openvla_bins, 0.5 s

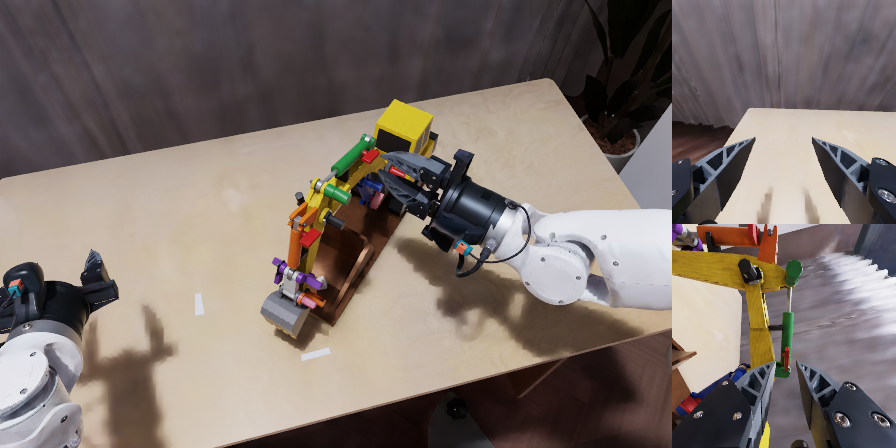R 78 -80 726, -85 -45 28, 14 -69 -71, 25. L -361 58 697, -28 -49 82, 95 -26 17, 68. Camera 819, 0 -54 -84

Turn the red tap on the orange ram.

138 134 124 128 128 128 78 128 128 128 128 128 128 206
